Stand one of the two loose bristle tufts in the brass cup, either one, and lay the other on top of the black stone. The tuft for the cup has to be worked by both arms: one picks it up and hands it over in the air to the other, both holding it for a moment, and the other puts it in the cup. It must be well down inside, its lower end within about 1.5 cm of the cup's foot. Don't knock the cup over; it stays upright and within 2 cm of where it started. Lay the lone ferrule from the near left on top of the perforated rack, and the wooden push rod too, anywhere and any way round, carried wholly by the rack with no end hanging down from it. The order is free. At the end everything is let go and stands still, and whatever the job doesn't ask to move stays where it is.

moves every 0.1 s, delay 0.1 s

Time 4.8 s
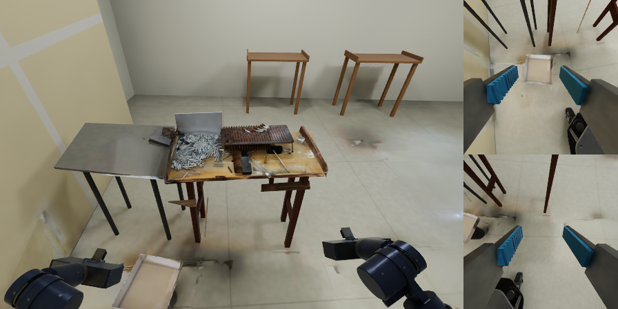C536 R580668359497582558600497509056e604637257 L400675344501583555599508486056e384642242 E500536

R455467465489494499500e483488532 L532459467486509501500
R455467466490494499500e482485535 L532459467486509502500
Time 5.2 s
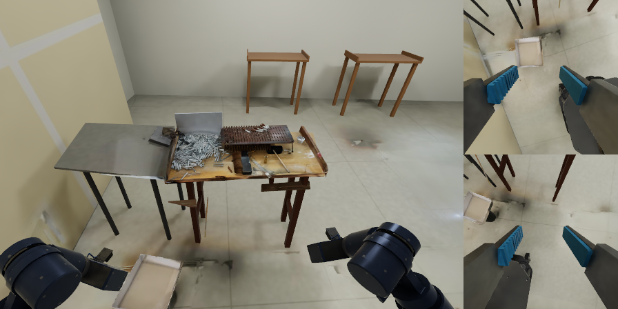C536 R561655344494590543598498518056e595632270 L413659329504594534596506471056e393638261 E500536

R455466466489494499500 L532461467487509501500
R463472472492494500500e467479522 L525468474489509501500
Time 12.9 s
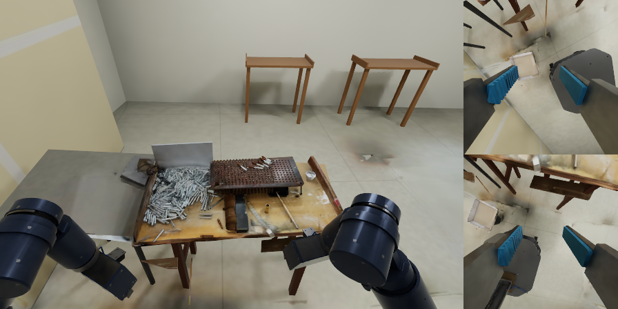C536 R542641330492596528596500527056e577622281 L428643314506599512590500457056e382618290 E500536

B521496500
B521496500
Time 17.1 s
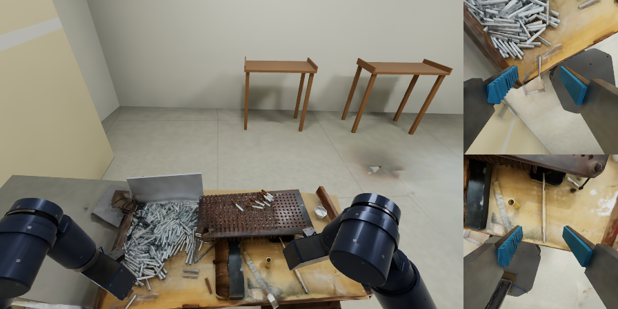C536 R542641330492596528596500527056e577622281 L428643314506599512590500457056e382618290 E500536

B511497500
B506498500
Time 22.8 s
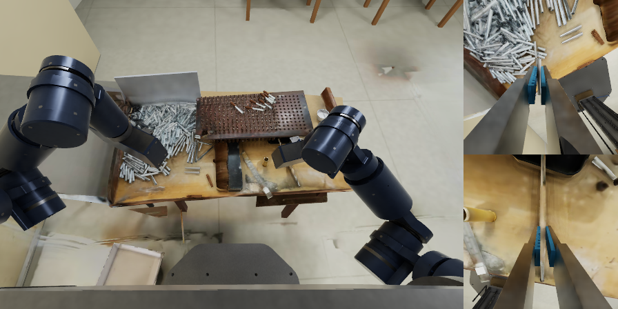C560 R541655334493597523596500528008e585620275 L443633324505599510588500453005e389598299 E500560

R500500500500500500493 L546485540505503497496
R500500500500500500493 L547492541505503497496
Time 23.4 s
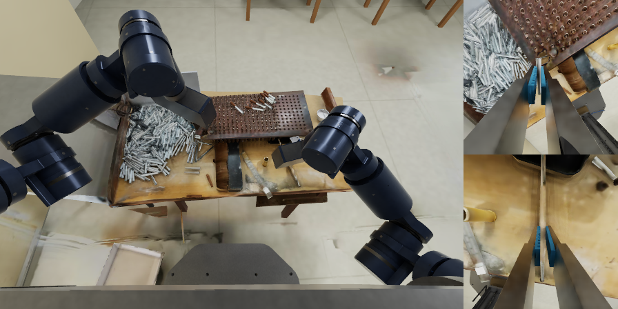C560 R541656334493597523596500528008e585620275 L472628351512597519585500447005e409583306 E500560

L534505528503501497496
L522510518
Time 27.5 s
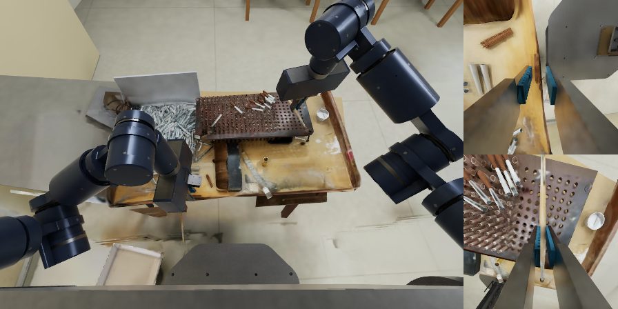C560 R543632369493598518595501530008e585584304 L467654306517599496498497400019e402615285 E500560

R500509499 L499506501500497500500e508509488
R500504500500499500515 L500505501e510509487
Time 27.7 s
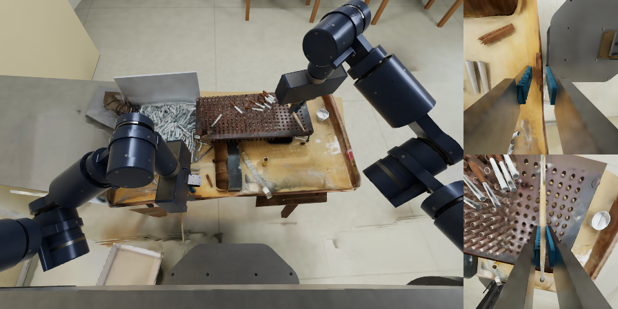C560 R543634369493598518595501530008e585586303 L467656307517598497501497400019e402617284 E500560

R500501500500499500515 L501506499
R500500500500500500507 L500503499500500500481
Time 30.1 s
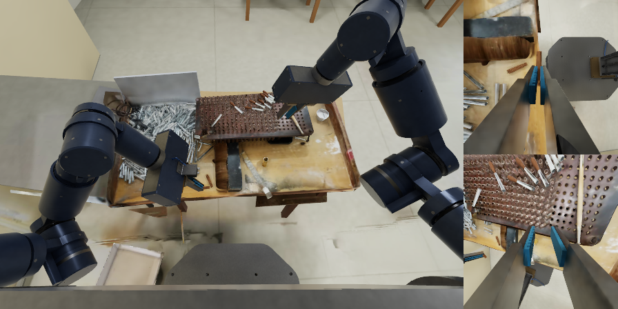C560 R528622349465593511592533519023e584596298 L479641309557582497496498400004e402623274 E500560

R467499447492506522500e486545464 L540483508500502477497
R468501445492506522500 L530487506500501482497
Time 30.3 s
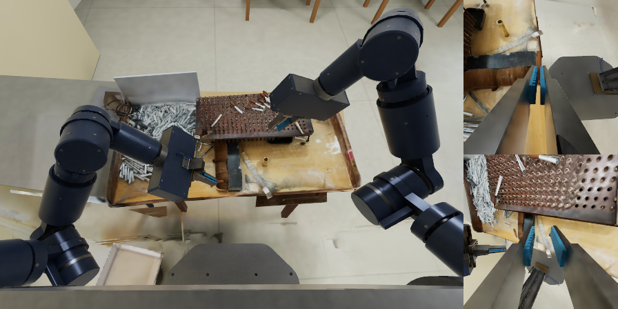C560 R522622340454588508588545514023e583603293 L486638310568573496495499400004e403625271 E500560

R469502445493506522500 L515494503499500491497
R470502445493506522500 L504499500
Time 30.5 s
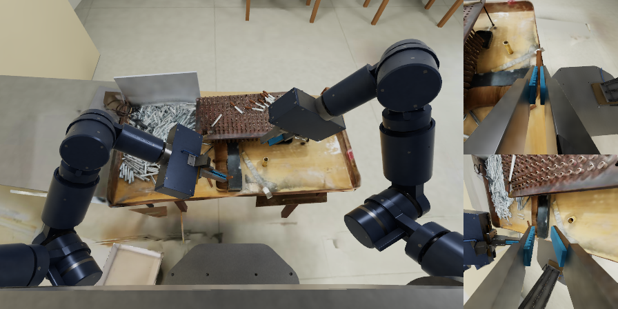C560 R516622329440580506580559507023e580612284 L491636311576565495494500400004e404626269 E500560

R472505457494505517500
R474509468495504513500
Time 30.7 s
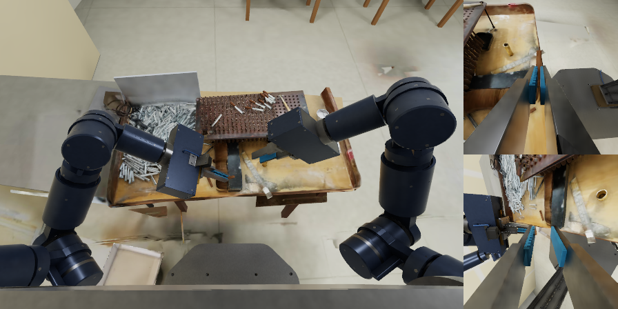C560 R509622318429570505570571501023e578620272 L492635311576564495494499400004e404626268 E500560

R478512484497502507500e503513474
R481515496e508506491
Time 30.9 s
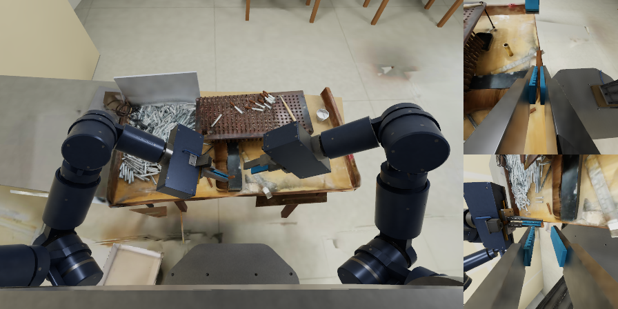C560 R504624313424564505564577497023e576624264 L492635311576564495494499400004e404626268 E500560

R487512501
R491509500
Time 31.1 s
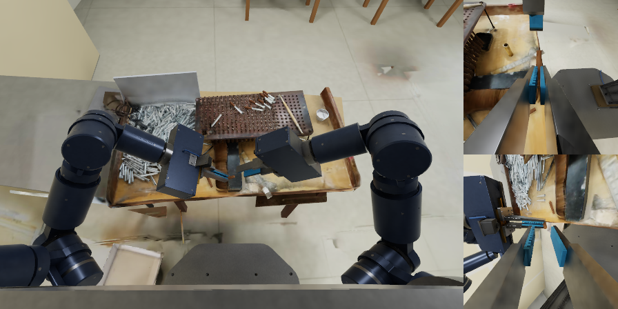C560 R500627312423564505563577496023e578625263 L492635311576564495494499400004e404626268 E500560

R496504500
hold
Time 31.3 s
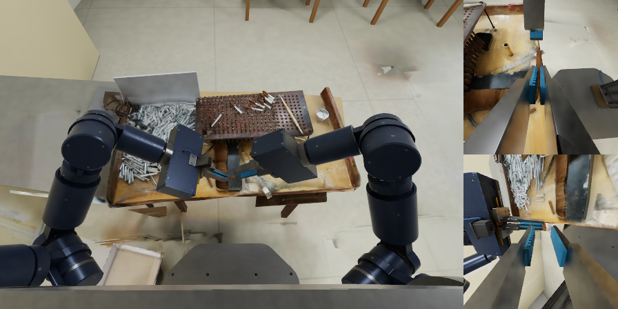C560 R499628312423564505564577496023e578626262 L492635311576564495494499400004e404626268 E500560

hold
hold
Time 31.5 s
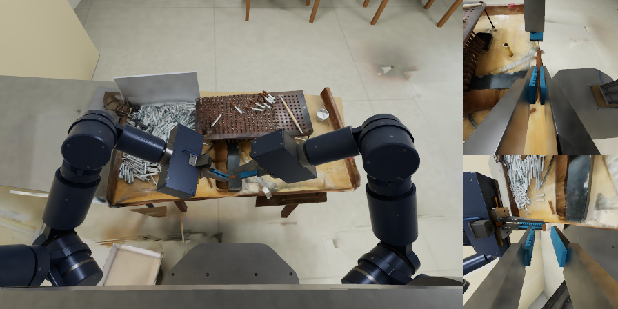C560 R499629312423564505564577496023e578626262 L492635311576564495494499400004e404626268 E500560

R495504499
R491508497
R491508498
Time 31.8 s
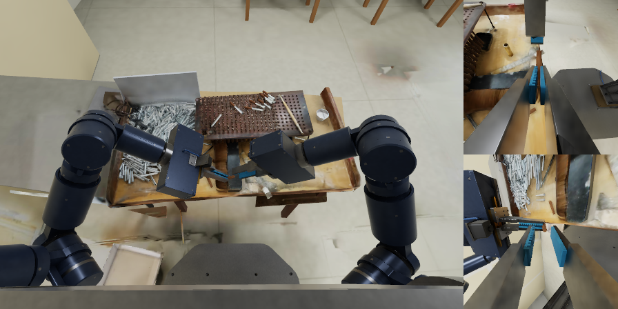C560 R498630312423564505564577496023e577626261 L492635311576564495494499400004e404626268 E500560

R492507500
R492506500e507501502
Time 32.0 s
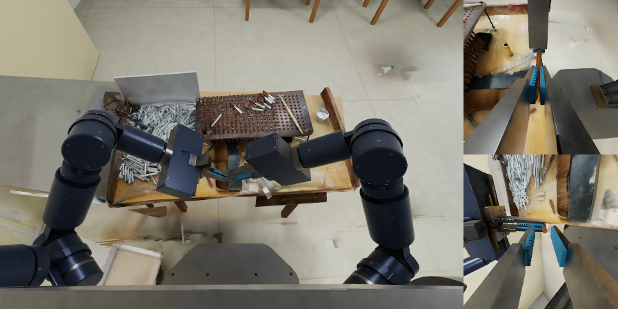C560 R496631312423564505564577496023e577626260 L492635311576564495494499400004e404626268 E500560

R492506500e509501503
R497504500500500499478
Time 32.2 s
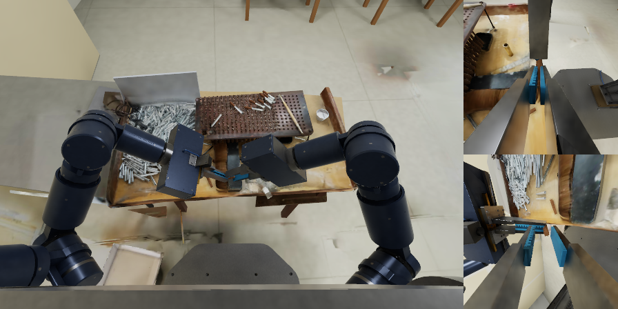C560 R494633312423564505564577496023e578626260 L492635311576564495494499400004e404626268 E500560

R499501500500500500478
R500500500500500500494
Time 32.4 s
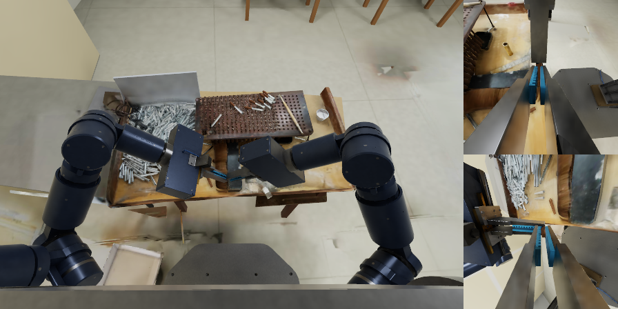C560 R494634312424564505564577496005e578626260 L492636311576565495494499400004e404626268 E500560

hold
hold
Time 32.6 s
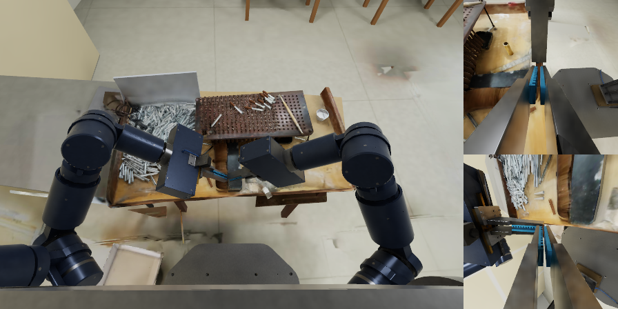C560 R494634312424564505564577496003e579626260 L491636312576565495494499400004e404626268 E500560

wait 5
L500500500500500500520
L500500500500500500520
L500500500500500500509
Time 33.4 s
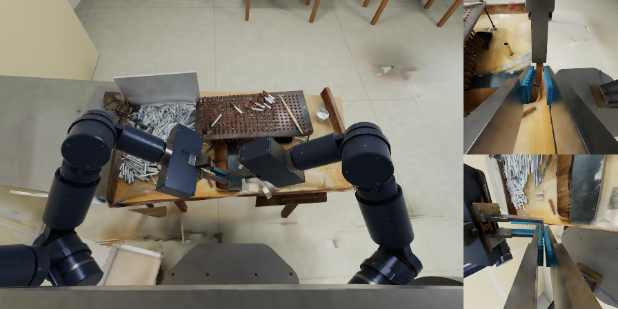C560 R494634312424564505564577496003e579626260 L492636312576565495494499400019e404626268 E500560

hold
hold
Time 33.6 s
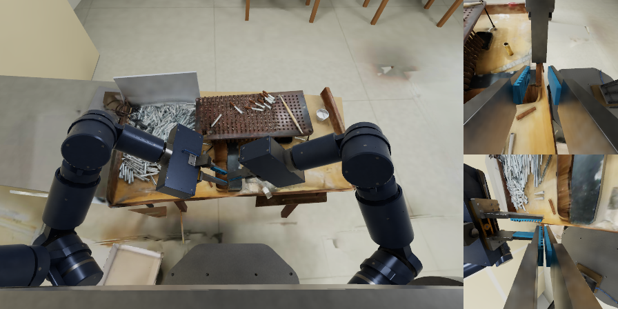C560 R494634312424564505564577496003e578626261 L492636312576565495494499400024e404626269 E500560

hold
R509495501498504492498 L495500500503507504500
R518490503495508484498 L490499500506514508500
R525487514494511476498 L486498502509520512500
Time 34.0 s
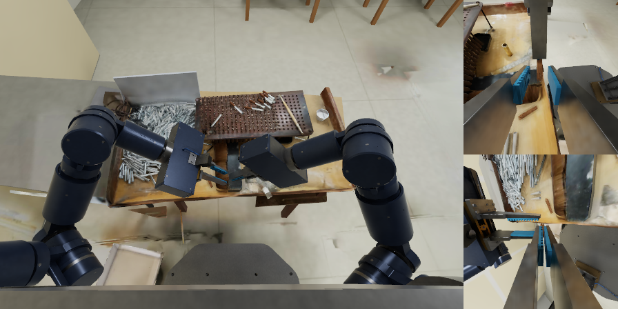C560 R496633312429570505570571490003e577624264 L491635312574567492488502401024e404624272 E500560

R530488523493513471498 L483500504510525514500
R531489528493513469498e487447559 L484502506511526515495
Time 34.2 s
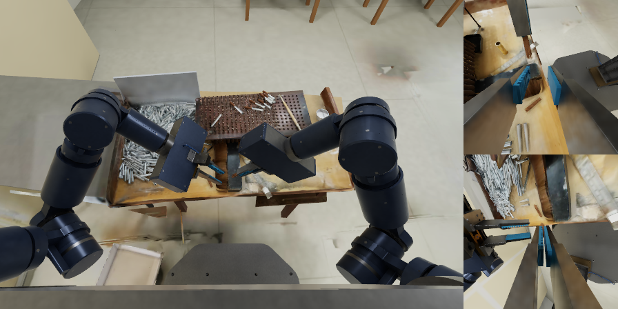C560 R502630315445583507581555479003e573617274 L488635312565575485471506405024e403618280 E500560

R531490530492514469498e490441554 L486503507511526515495
R531491530493513470498 L488506508511526515500
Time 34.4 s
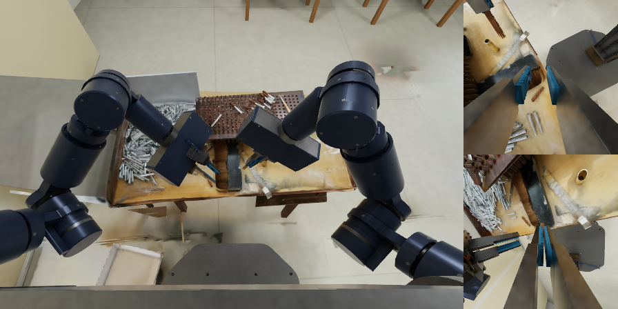C560 R508629321466594506588534467003e569606285 L484636313552583480451509413021e403611289 E500560

R528491526493513472498 L489509510511526516500
R519503519496508483498 L490511511511526516500
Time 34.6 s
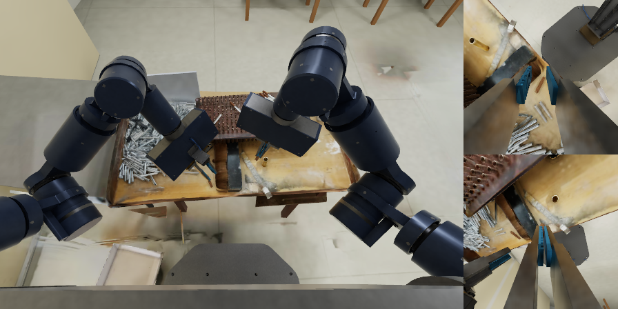C560 R515627327488599502590512457003e566595293 L481638315538590478434509425020e406603295 E500560

R512515513498503494498e508491508 L491511511511525515500
R507517507e513500506 L493514509509521513500
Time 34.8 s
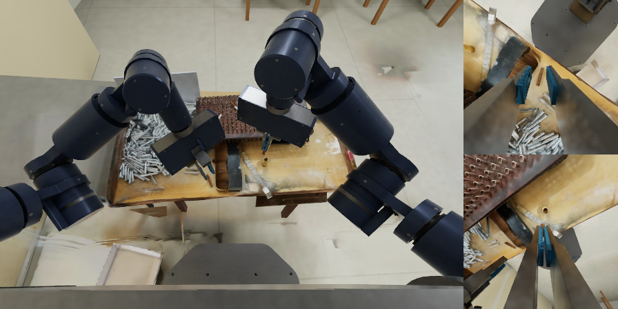C560 R518628330498600500588502453003e564589296 L479641316523595479420506441020e410597299 E500560

R505513504 L495516508507517510500
R503512503 L497520505504509505500e513507492
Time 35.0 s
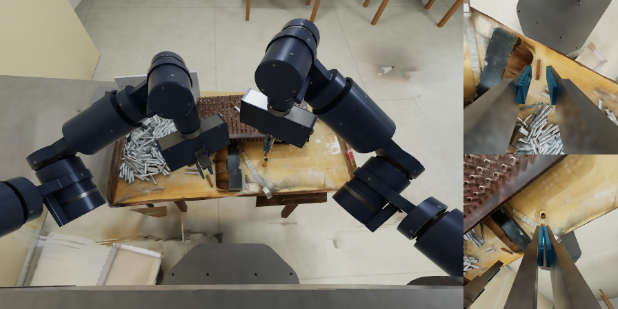C560 R520632332499600499588501452003e567589297 L477644318511598482411501454020e413593300 E500560

R503512503 L499524502e508518487
R502507501 L500521499
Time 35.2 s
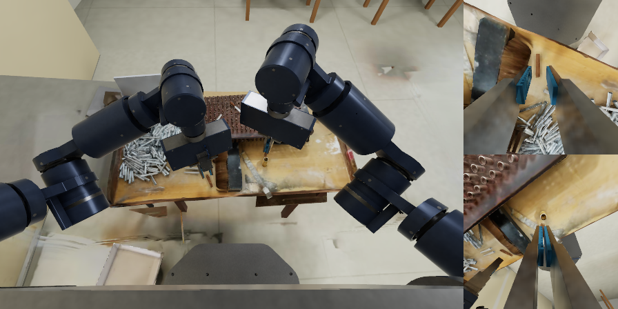C560 R520634332499600499588501453003e568590296 L476650319506599484409499459020e416595299 E500560

L500514499
L500506500
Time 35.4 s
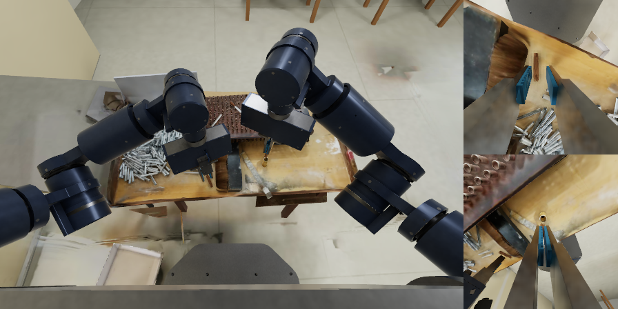C560 R520635332499600499588501452003e568591296 L477652319507598484409500459020e416597297 E500560

Re504497503 Le503504497
Re504497503 Le503503497
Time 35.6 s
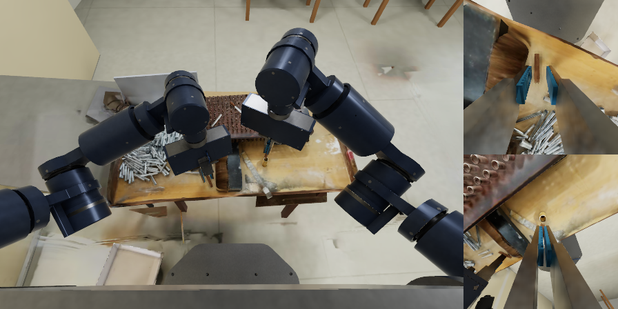C560 R521635332499600499588501452003e568591296 L477653319507598484409500459020e416598297 E500560

hold
hold
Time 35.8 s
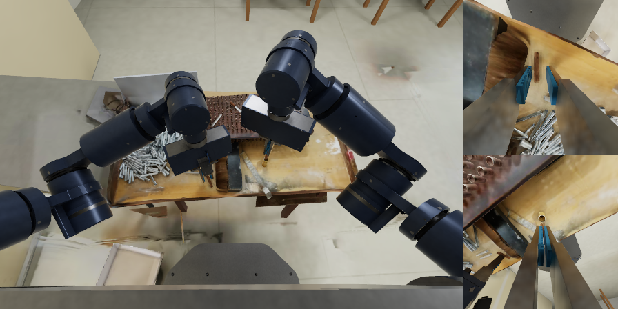C560 R521636332499600499588500452003e569591297 L477654319507599484409500459020e416598297 E500560

hold
hold
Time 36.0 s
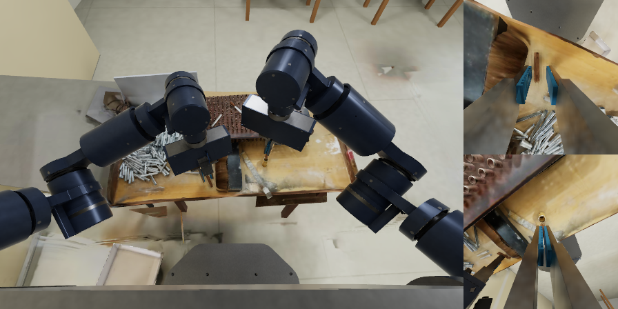C560 R521636332499600499588500452003e569591297 L477654319507599484409500459020e416598296 E500560

R501503503 L501505499
R502506505 L502510498
R502508503 L501509499
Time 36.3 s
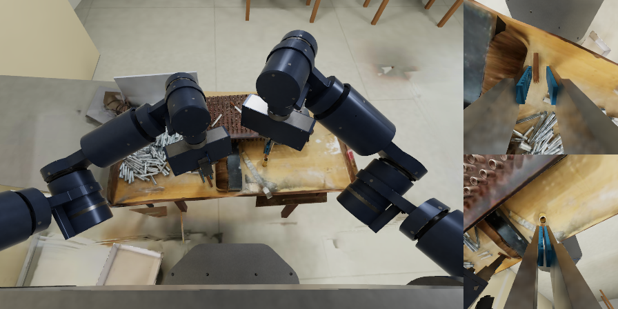C560 R521636333499600499588501452003e569591297 L477655319507598484409500458020e416599296 E500560

R501508501 L500507500
R500509500 L500504500499500500480e507506493
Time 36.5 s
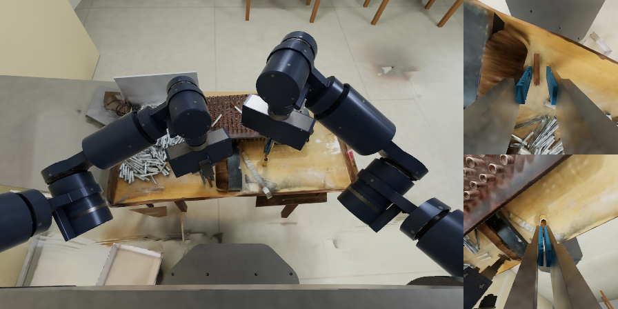C560 R521637334499600499588501452003e570591297 L477656319507598484409500458020e417600295 E500560

R500509500 L500501500499500500480e508506493
R500505500
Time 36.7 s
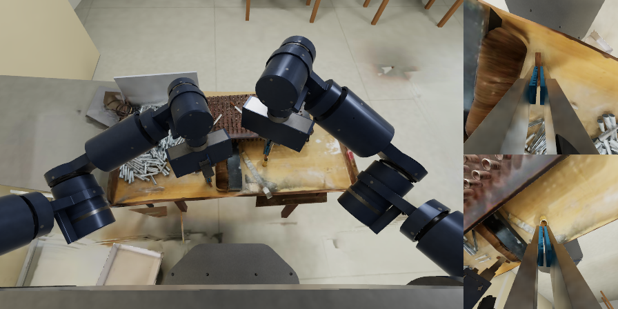C560 R521639334498600499588501452003e570592296 L477657319507598484409500459004e418601294 E500560

hold
hold
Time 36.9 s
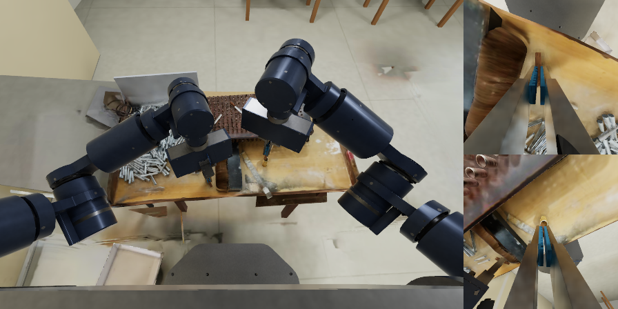C560 R521640334499600499588501452003e570592296 L477657319507598484409500459004e418601294 E500560

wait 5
R500506500 L500496500
R501512500 L501492500
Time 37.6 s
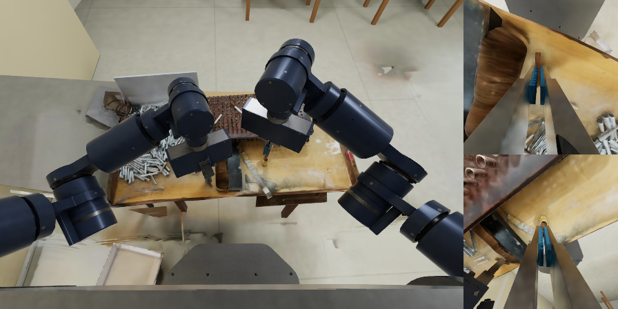C560 R521641334499600500588501452003e570593296 L477657319507598484409499459004e418601294 E500560

R501515500 L501490500
R500515500 L501490500
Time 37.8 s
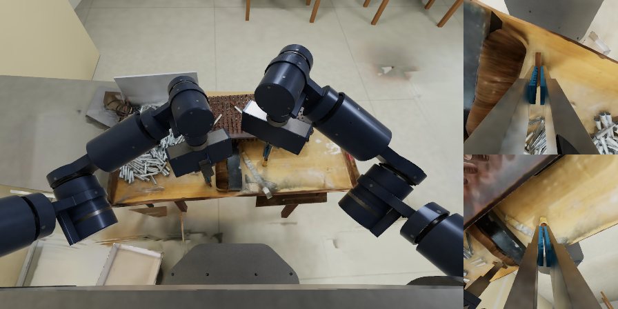C560 R521643334499600499588501452003e571594295 L477656319506598483409499459004e419600294 E500560

R500508499500500500514 L501490500
R501502499500500500514 L501489500
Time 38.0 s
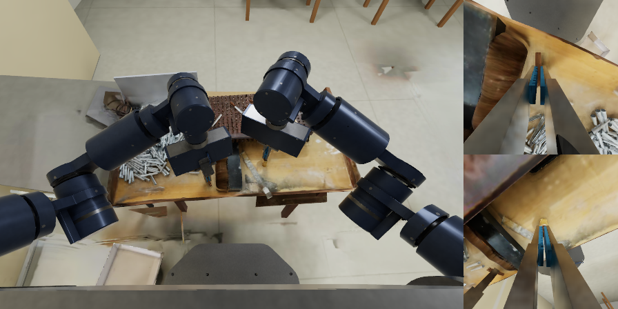C560 R521646334499600499588501452011e571595295 L477653319506598483409499459004e419599295 E500560

R500500500500500500505 L502489500
L503490501
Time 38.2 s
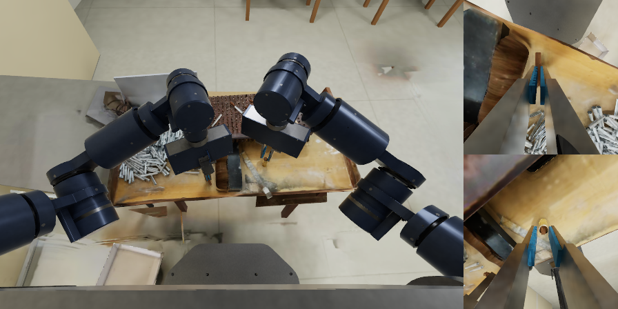C560 R521646334499600499588501452017e571595295 L477652319506598483409499459004e420599295 E500560

R502487499 L505491501
R505474498 L506491501
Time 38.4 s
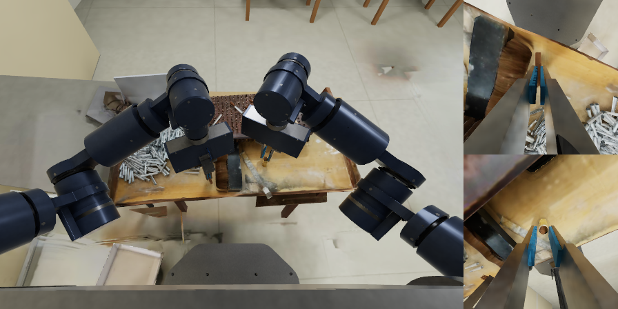C560 R522646334499600499588501452017e571595295 L478649319507598483409499459004e421597295 E500560

R522472490503497498540 L518491504501500499497
R539475482506494497540 L529491507502501497497
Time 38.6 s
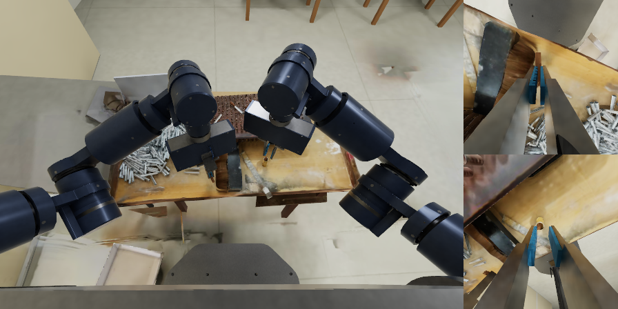C560 R525638332500600502589501454034e574595295 L482647319507598484409499459004e424595296 E500560

R548481479506493497526 L537493508503501496497
R549483478506493497505 L541496509502501496497
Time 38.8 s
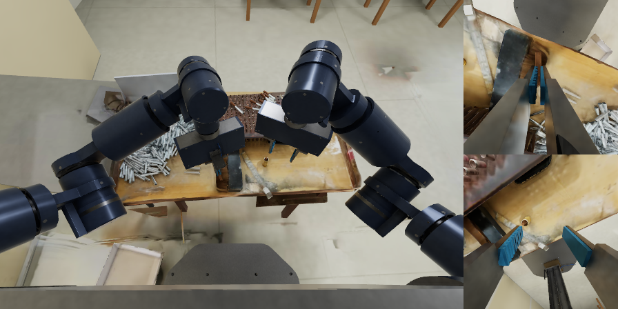C560 R533634328501600505591501458057e577598295 L487646320509598485409502459004e427592296 E500560

R548483478506494497500 L527507506501501497497
R548483478506494497500e550494509 L511517503
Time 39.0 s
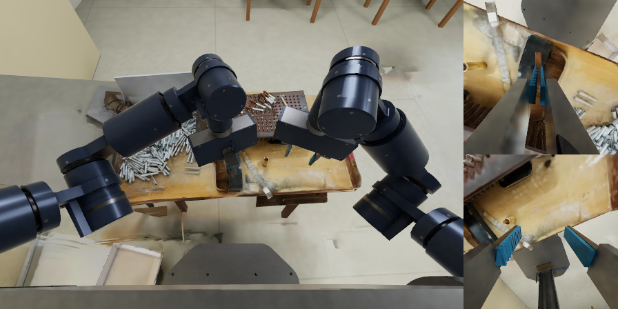C560 R543630324503599510593501463060e584601295 L495646322512598486408506460004e431588296 E500560

R539487483505495498500e551485513 L503517501
R531490488503496498500 L501511500
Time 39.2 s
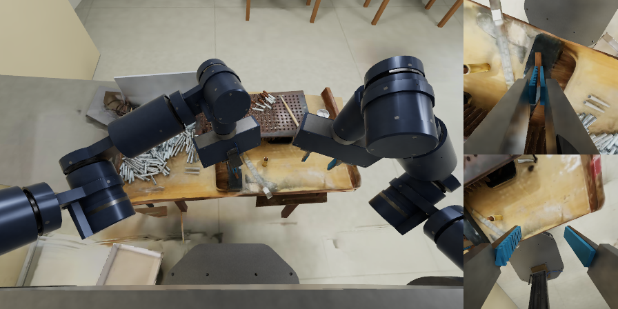C560 R552628319504599514594501466060e594600296 L497649323513598486409506460004e432588295 E500560

R515495494 L500505500500500500514e496500503
R504499499e507495502 L500501500500500500511e496498503
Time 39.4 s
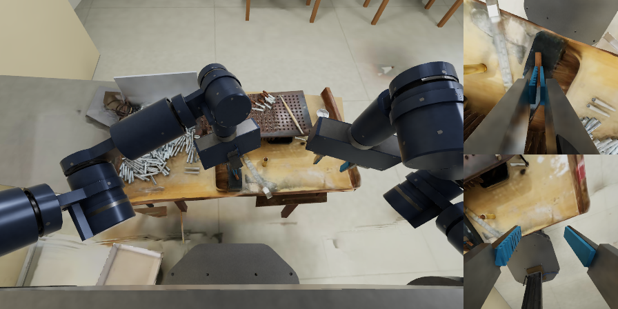C560 R557626317505599516595501468060e600598297 L497651323513598486408506460008e432589295 E500560

Re504496502
hold
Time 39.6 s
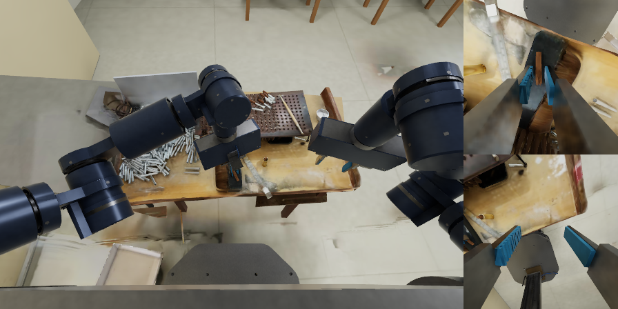C560 R558626317505599516595500468060e601597297 L497652323513598486408506461015e432589296 E500560

hold
hold
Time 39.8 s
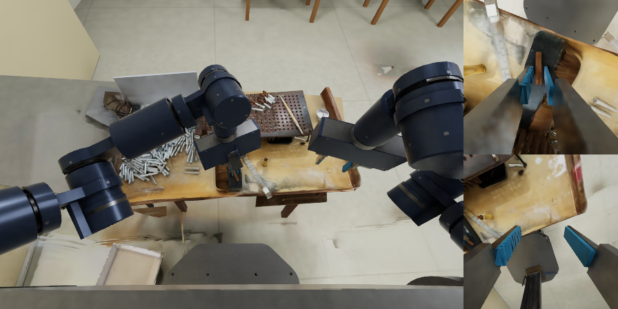C560 R558626317505599516595500468060e601597298 L497652323513598486408506461015e432589296 E500560

L498485499501500500540
L496470497500500500540
